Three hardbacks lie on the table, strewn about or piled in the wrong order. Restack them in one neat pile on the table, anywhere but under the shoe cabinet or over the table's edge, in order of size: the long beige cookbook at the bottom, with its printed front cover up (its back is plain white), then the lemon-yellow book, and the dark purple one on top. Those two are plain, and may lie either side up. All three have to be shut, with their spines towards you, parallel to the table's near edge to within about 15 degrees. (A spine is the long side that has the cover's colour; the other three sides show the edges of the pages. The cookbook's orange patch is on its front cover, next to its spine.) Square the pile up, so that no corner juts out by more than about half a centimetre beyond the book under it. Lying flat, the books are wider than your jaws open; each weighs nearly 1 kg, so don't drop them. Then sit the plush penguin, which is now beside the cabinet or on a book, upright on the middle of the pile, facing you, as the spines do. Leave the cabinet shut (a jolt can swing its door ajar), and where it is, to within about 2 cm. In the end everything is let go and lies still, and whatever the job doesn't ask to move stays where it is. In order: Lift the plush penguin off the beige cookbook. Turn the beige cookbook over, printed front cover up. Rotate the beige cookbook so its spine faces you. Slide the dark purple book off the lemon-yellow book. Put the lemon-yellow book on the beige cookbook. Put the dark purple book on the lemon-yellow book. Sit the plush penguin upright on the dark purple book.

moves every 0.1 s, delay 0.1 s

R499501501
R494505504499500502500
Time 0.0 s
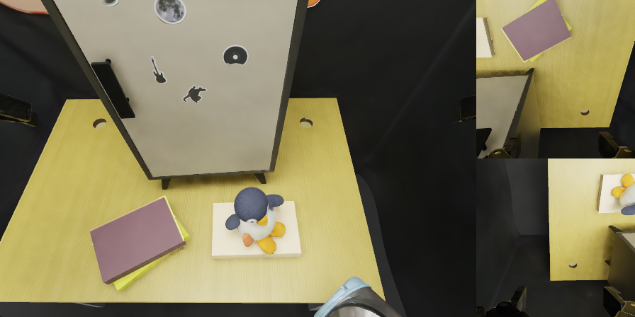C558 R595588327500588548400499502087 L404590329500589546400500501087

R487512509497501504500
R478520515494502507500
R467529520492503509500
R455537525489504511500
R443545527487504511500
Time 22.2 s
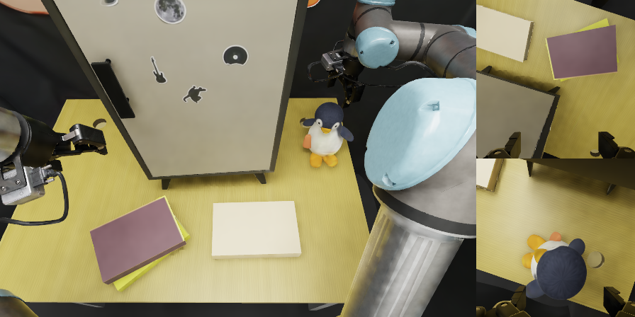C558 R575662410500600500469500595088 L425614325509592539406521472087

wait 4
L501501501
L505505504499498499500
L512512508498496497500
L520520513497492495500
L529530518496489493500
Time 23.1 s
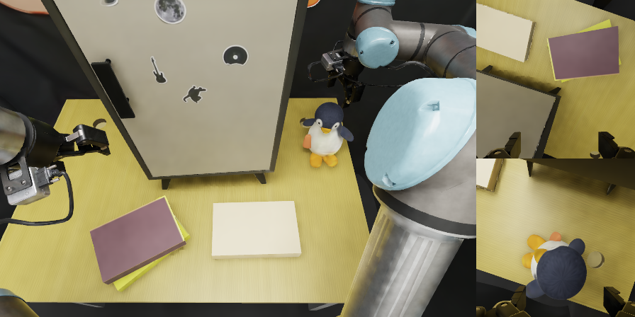C558 R575662410500600500469500595088 L426616326509592539407522470087

L537539521494485491500
L544548523493482489500
L550557523491479487500
L554566521490477486500
L556573518489475486500
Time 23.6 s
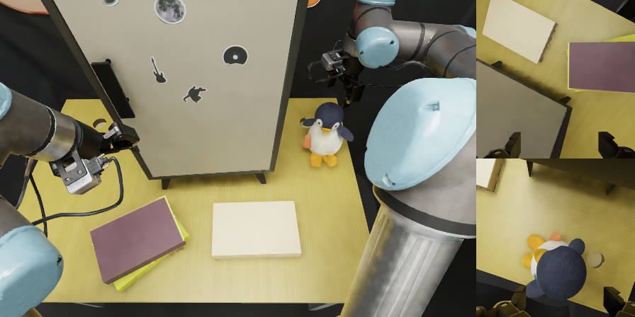C558 R575662410500600500469500595088 L437628332512593535416528455087

L557580514487473486500
L557585508486471486500
L555589502485469486500
L552592495484468486500
L548593488484467487500
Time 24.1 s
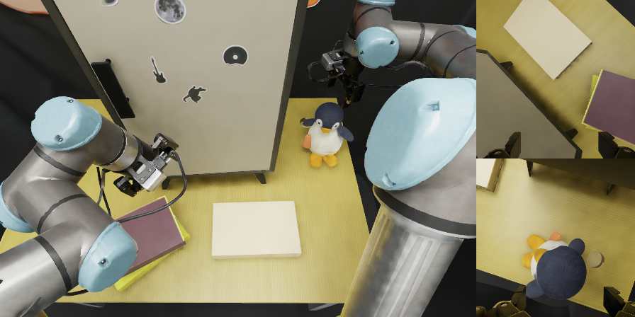C558 R575662410500600500469500595088 L455651336518595527437532429087

L544592482483467488500
L538590476483467489500
L532586471483468490500
L526581467483469491500
L521575464483470492500
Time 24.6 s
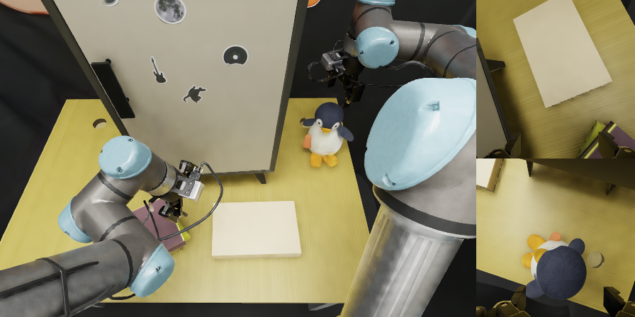C558 R575662410500600500469500595088 L467679331522596517469524408087

L516568463484471494500
L512561463485473495500
L508553464486476496500
L505545467488479497500
L503537471489482498500
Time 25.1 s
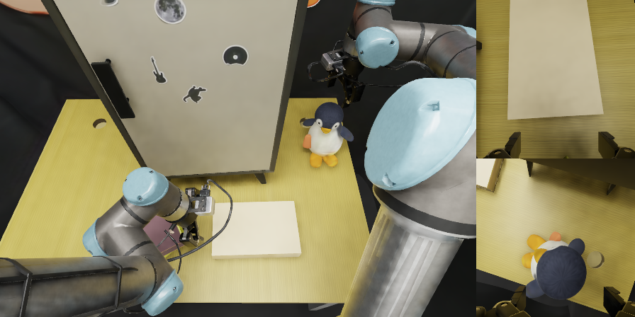C558 R575662410500600500469500595088 L472699320525597508499509400087

L501528477491486498500
L500520483494490499500
L500513489496493499500
L500508494498496500500
L500504497
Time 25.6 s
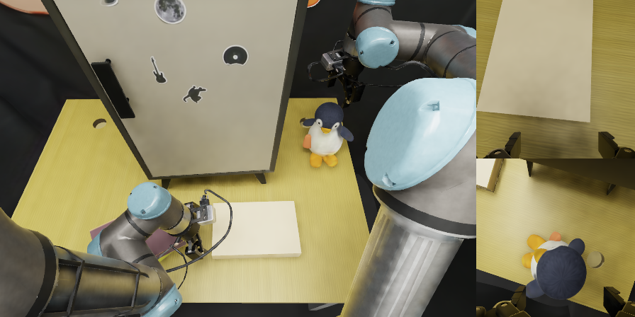C558 R575662410500600500469500595088 L473707314526597504513501401087

L500502498
hold
hold
hold
hold
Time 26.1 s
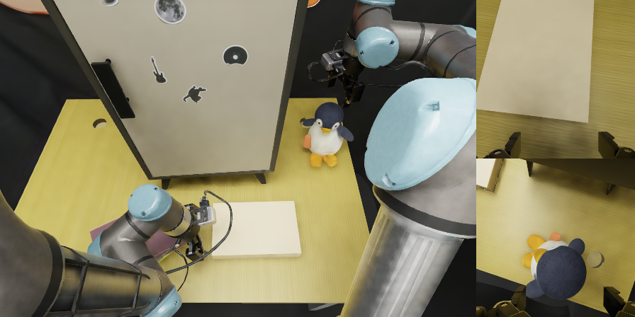C558 R575662410500600500469500595088 L473708313525597504514500401087

R497500492500501501500
R491501472499502504500
R482503443498505508500
R473504414498507511500
R466507394497509513500
R464510389497510514500
R468510405497508511500
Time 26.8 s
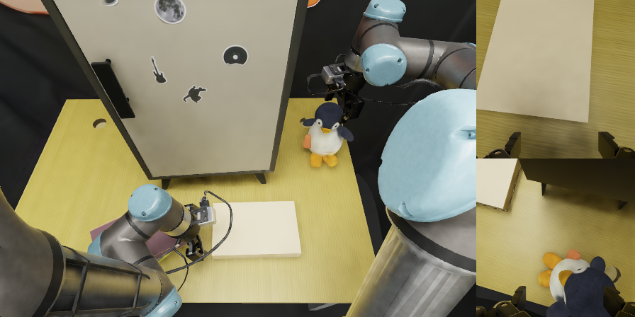C558 R570663395494600498473500596088 L473708313525597504514500401087

R477508433498506508500
R486505459499504505500
R492502478499502503500
R496501489
R498500495
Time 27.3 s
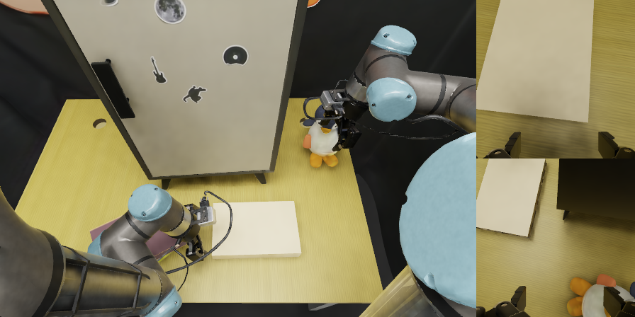C558 R563665373484599497479500598088 L473708313525597504514500401087

R499500498
hold
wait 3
R500504497
R499515489
R497532476500501501500
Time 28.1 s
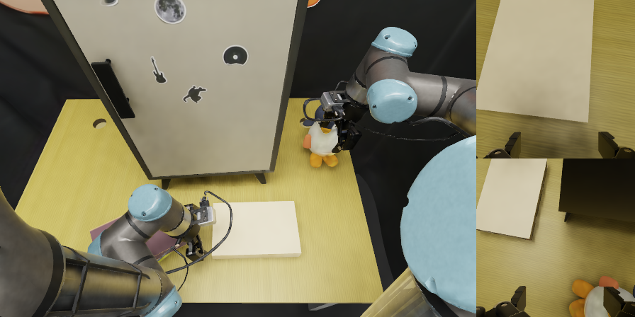C558 R562666371483598496480500598088 L473708313525597504514500401087

R495550460500502502500
R491565441500502503500
R487576424500503504500
R482581408500503504500
R478580396500503504500
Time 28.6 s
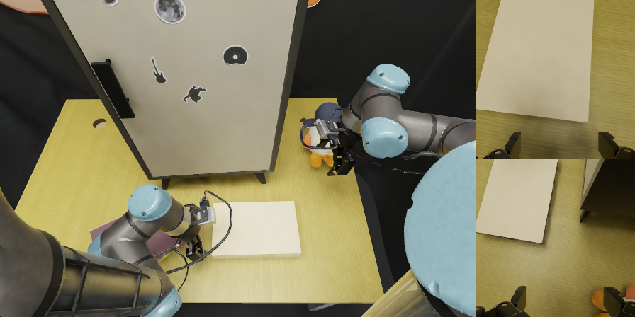C558 R561679361481598496481500598088 L473708313525597504514500401087

R482559416500502503500
R480553413499502503500
R478545412499502503500
R477540411499502504500
R477533418500502503500
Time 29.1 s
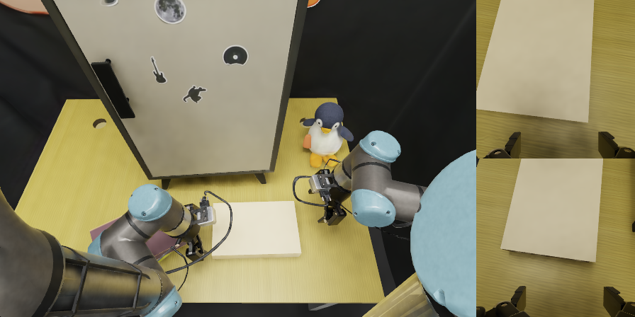C558 R554700331477597496484500599088 L473708313525597504514500401087

R482524435500502503500
R487515457
R493508475
R496504487
R498502494
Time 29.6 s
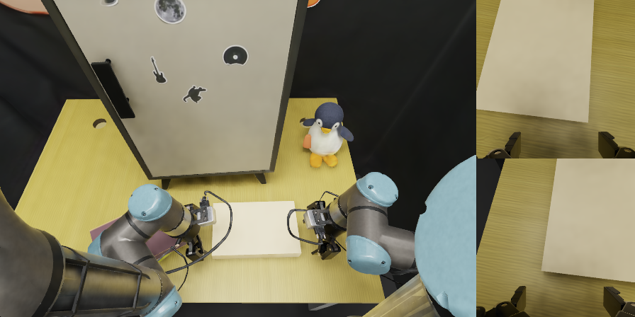C558 R549707313474597496486500599088 L473708313525597504514500401087

R499501497
hold
hold
hold
hold
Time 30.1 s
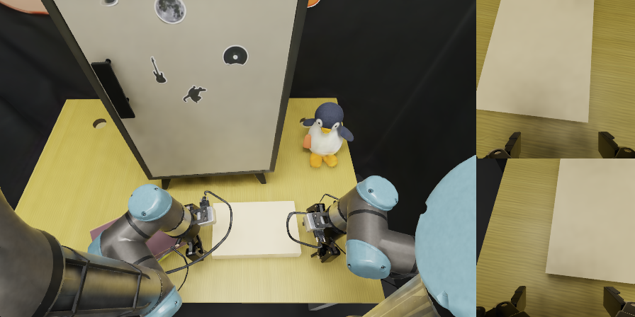C558 R549708311474596496486500599088 L473708313525597504514500401087

hold
R500503501500500500460 L500504500500500500460
R500507501500500500460 L501507500500500500460
R500513501500500500460 L501513500500500500460
R500518501 L500518500
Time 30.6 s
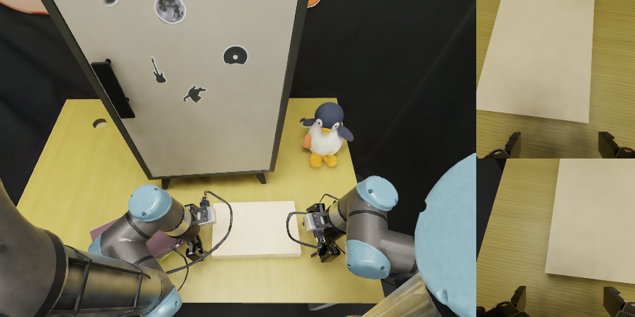C558 R549708312474597497486500599084 L473708313525597504514500401084

R500520501500499500460 L500521500500500500460
R500521500500499500460 L500521500500500500460
R500521500500499500460 L500521500500500500460
R500520500500500500460 L501519500500500500460
R500518500499500500460 L501518500500500500460
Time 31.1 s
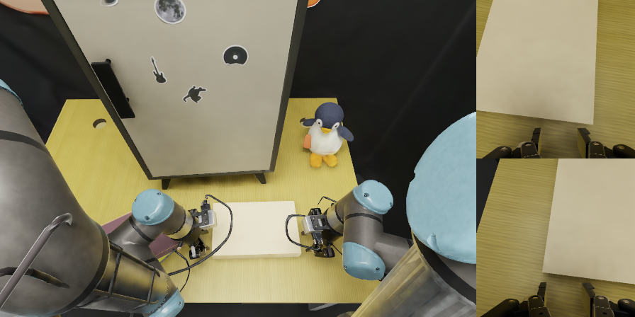C558 R549714312474597497486500599038 L473714313525597504514500401040

R500517500499500500468 L501516500500500500465
R499515500499500500484 L500515500500500500480
R500512500500500500492 L500512500500500500491
R500511500500500500494 L500511500500500500493
R500510500 L500510500
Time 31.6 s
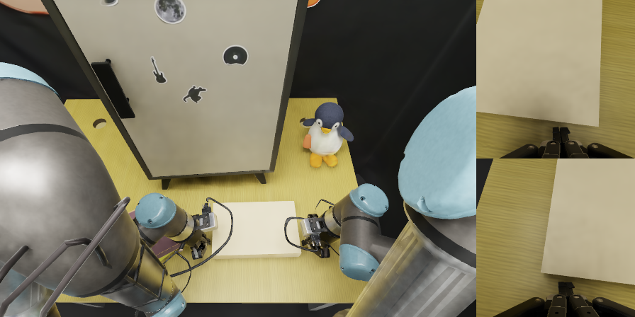C558 R549718312474596496486500599002 L473718313526597504514500401003

R500509500 L500509500
R499509499 L500509500
R499508500 L500508500
R499508500 L500508500
R499507500 L500507499
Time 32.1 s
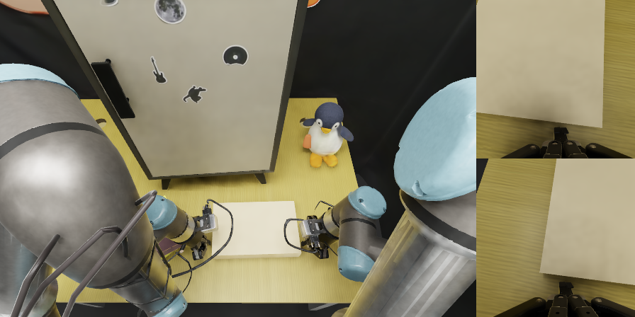C558 R549721312474597496486500599000 L473721313526597504514500401000

R499506500 L501506499
R498505500 L502505499
R497504500 L503504500
R497504500 L503504500
R497503500 L503503500
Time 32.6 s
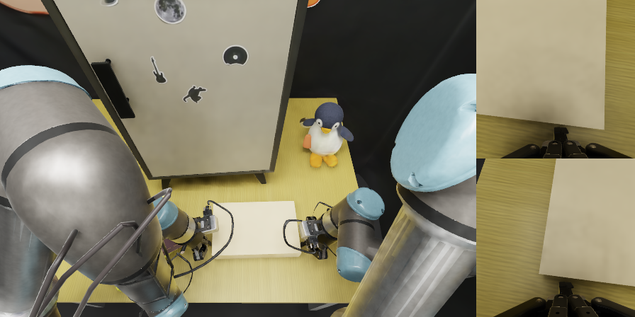C558 R548723312474597496486500599000 L473722313526597504514500401000

R496502500 L503503500
R496502500 L503502500
R496501500 L503501500
R496501500 L503501500
R496501500 L503500500
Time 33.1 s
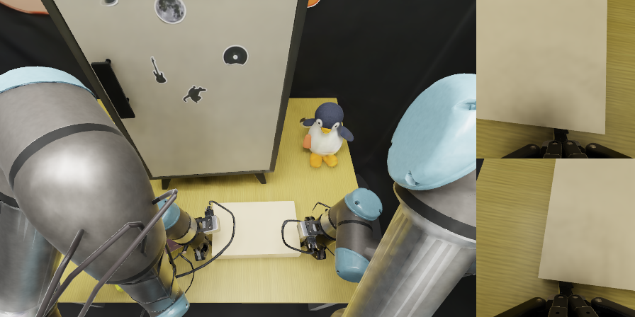C558 R548723312474597496486500599000 L474723313526597504514500401000

R497501499 L503500501
R497500499 L503500501
R498500499 L504499501
R498500499 L504499501
R498500499 L503499501
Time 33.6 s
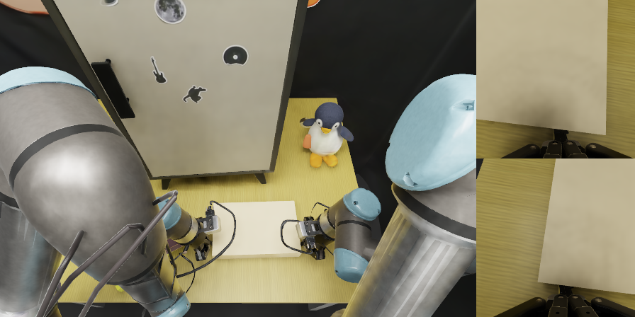C558 R547723312474597497486500599000 L475723313525597504514500401000

R498500499 L503499501
R498500499 L503499501
R498500499 L503498501
R498500499 L503498501
R498500499 L503498501
R498500499 L503498501
R498499499 L503498501
R498498499 L503497501
R498495499 L503494501
R498493499 L503491501
R498490499 L503488501
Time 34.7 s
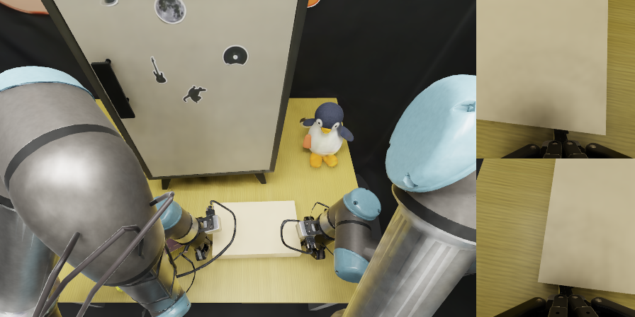C558 R547723312475597497486500599000 L475723313525597504514500401000

R497487499 L503486500
R497486499 L503484500
R497484498 L503483500
R497484498 L502483500
R497484498 L503482500
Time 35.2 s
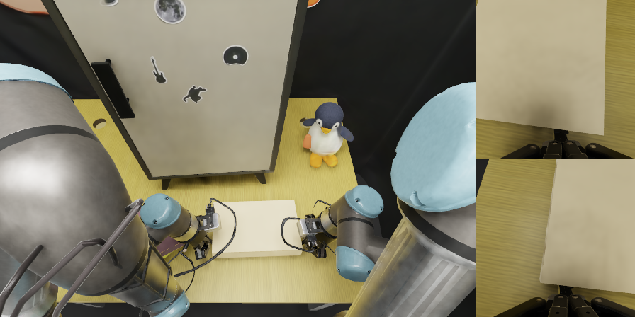C558 R547719313475597497486500599000 L475719313525597504514500401000

R497484498 L503482500
R498484498 L503482500
R498484498 L503482500
R498484499 L503482500
R498484499 L503482500
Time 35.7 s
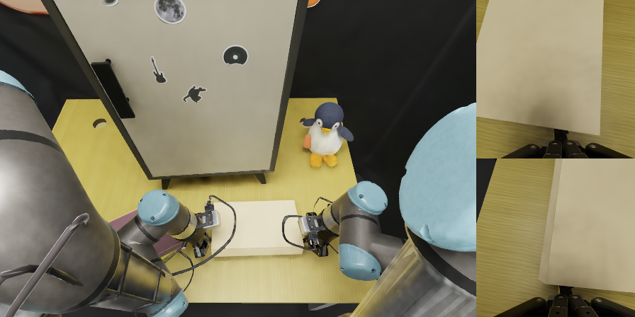C558 R547714312475597497486500599000 L475714313525597504515500401000

R497484499 L503482500
R497484499 L503482500
R497484499 L503483500
R497484499 L502483500
R498484499 L502483500
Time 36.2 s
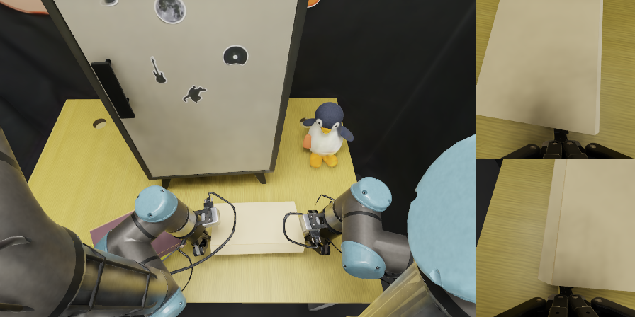C558 R547710312475597497486500599000 L475709313525597504515500401000

R498483499 L503482501
R498483499 L503482501
R498483500 L503482501
R498484500 L503482501
R498484500 L503482501
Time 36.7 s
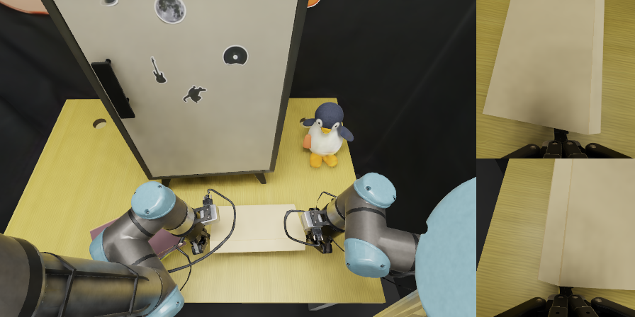C558 R547705312474597496486500599000 L475705313525597504514500401000

R498484500 L503483501
R498484500 L503483501
R498484500 L503483501
R498484500 L503483501
R498484500 L503483501
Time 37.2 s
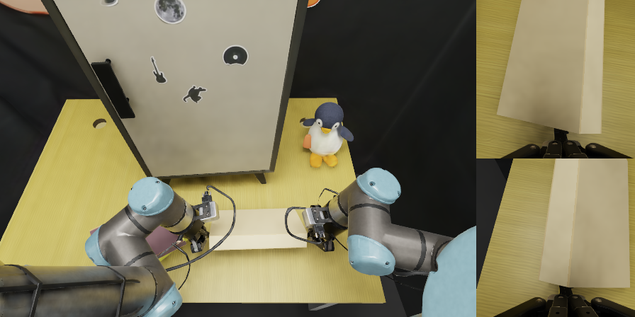C558 R547700312474597496486500599000 L475700313525597504514500401000

R498484500 L503482501
R498484500 L503482501
R498484499 L503482501
R498484499 L503482501
R498483499 L503482501
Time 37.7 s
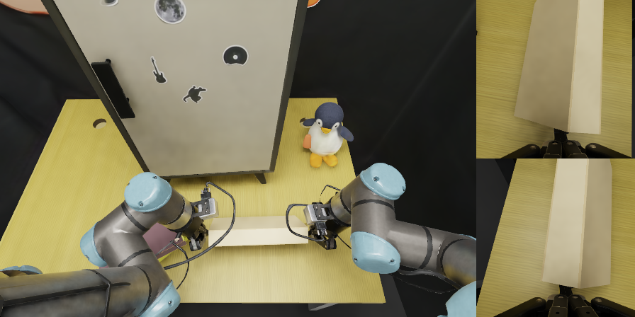C558 R547695312474597496486500599000 L475695313525597504514500401000

R498483500 L503482501
R498483500 L503482501
R498483500 L503481501
R499483500 L503481501
R499483501 L504481500
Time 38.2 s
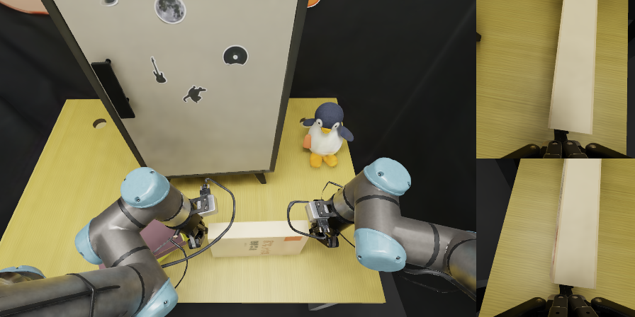C558 R547691312474597496486500599000 L475691313525597504514500401000

R501485502500498500500 L506483498500498499500
R503487503500497500500 L508486496500497499500
R505491503500496500500 L509489495500496499500
R506494504500495500500 L510492494500496499500
R508496505500494500500 L513494491500494499500
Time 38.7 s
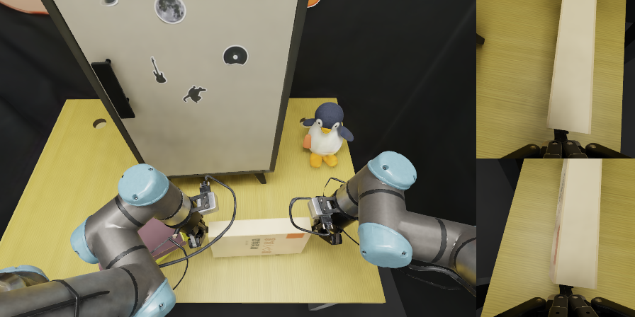C558 R548687313475597496484500599000 L476686312525597504517500401000

R510498506500492501500 L516496489500493499500
R508499505500493501500 L514498490500494499500
R509499506499493501500 L515498489501493499500
R510500506499492501500 L516498488501492499500
R511500507499491501500 L518498487501492499500
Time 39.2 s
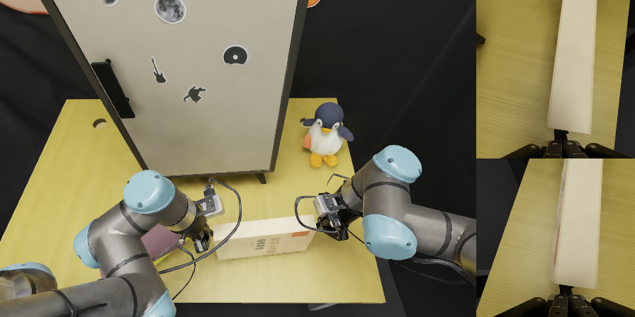C558 R551686314475597495478500597000 L479686310525597505522500403000

R512500507500491501500 L519498486500491499500
R512500507500490501500 L520498485500491499500
R512500507500490500500 L521498485500490499500
R512500507499490500500 L521498485501490499500
R512500507499490500500 L522497485501490499500
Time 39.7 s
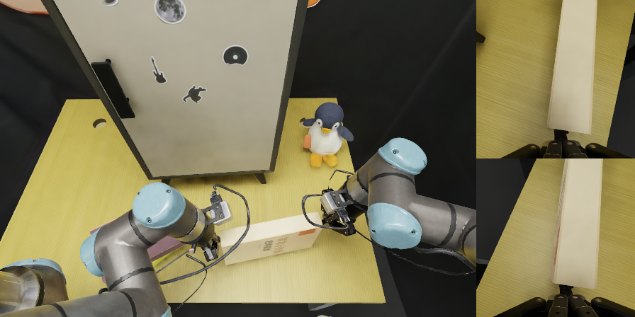C558 R555686317476597492469500595000 L483686305524597507531500405000

R508500505499492501500 L518497488501493499500
R508500505499493501500 L518497488501493499500
R508501505499492501500 L518497488500493499500
R506501504499494501500 L515498491500494499500
R506501504499493501500 L516498490500493499500
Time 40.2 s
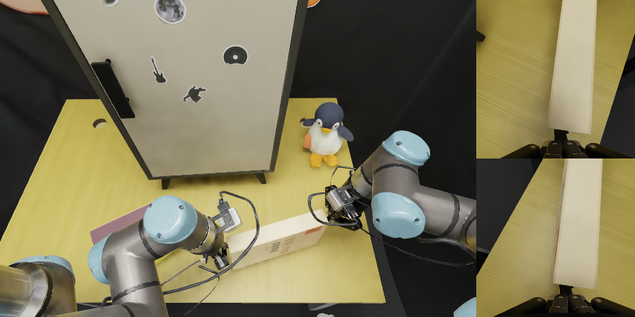C558 R559686319477597490460500591000 L489685301523597510540500409000

R507501505500493501500 L517498490500493499500
R505500504500494501500 L515498492501494499500
R506500504500493500500 L517498491501493499500
R507500504499493500500 L518498490501493499500
R506500503499494500500 L515498492500494499500
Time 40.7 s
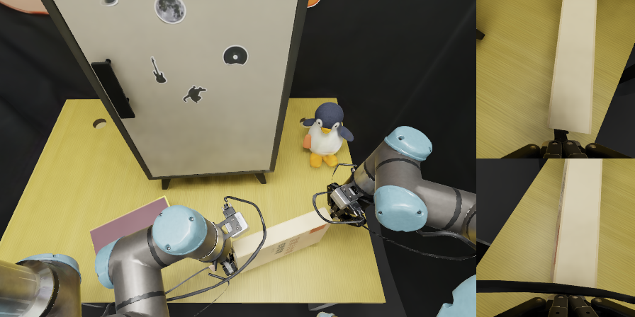C558 R561686321477597489453499588000 L493686298522597512547500412000

R506501503499493501500 L517498491500494499500
R507501504499493501500 L518498490500493500500
R507501504499492501500 L519498489500492500500
R508501505499492501500 L521498488501492500500
R508500505499491500500 L522498488501491499500
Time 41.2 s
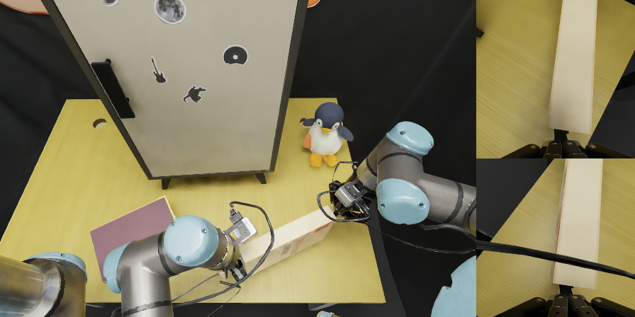C558 R563686322478597487448500585000 L496685295521597513552500415000

R508500505499491500500 L522498488501491499500
R508500505499491500500 L523498488501491499500
R508501505499491501500 L523498488500491499500
R508501505499491501500 L523498488500491499500
R507501505499491501500 L523498488500491499500
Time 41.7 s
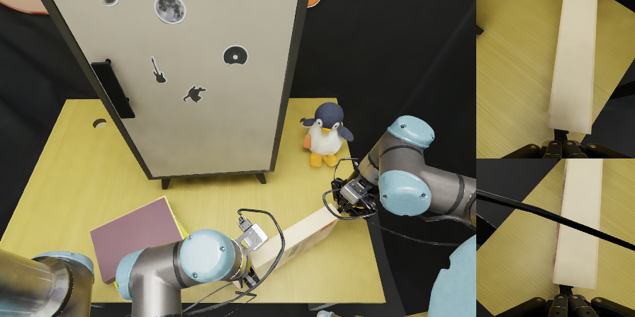C558 R567686324480597485439500580000 L503685291520597515561500420000

R507501504499491501500 L523498488501491499500
R506501504499492500500 L522498489501492500500
R505501503499493500500 L518498492501493500500
R504500502499494500500 L517498493501494500500
R504500502500494501500 L516498493500494499500
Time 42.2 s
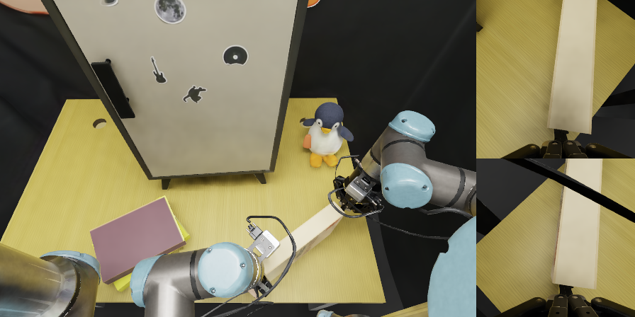C558 R569686326481597483433500574000 L508685287519597517567500426000

R503500502500494501500 L516498493500494499500
R503501501499494501500 L516498494500494499500
R503501501499495501500 L515498494501495499500
R503501501499495500500 L514499495501495500500
R502501500499496500500 L513499496501496500500
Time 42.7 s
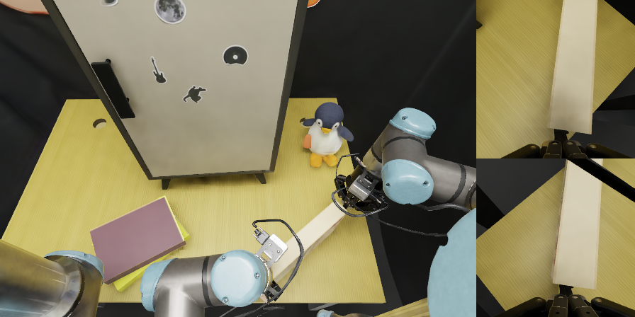C558 R571686327482597482428500570000 L512685285518597518572500430000

R501501500499496500500 L511499497501497500500
R501501500499497500500 L510499497501497499500
R500501500499497501500 L509498498500497499500
R500501499499497501500 L509498498500497499500
R500501499499497501500 L508498498
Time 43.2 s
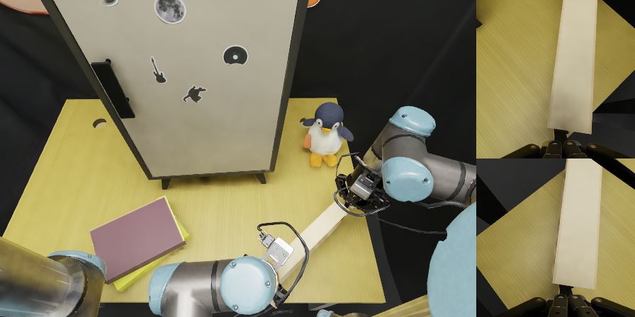C558 R572686328483597482426500567000 L515685283517597519574500433000

R500501499 L508498498500497499500
L508498498
R500500499499498500500 L508498498
L507499499
L506499499501498500500
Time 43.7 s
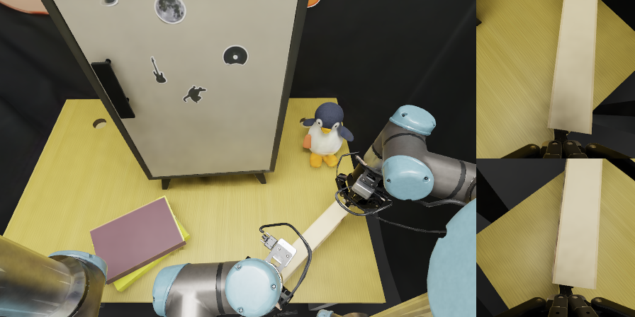C558 R572686328483597481425500566000 L517685282517597519576500435000

R499501498 L506499500
R499501498499498501500 L506499500
R499501499 L506498500
L506498500
R499501499499498501500 L506498500501498499500
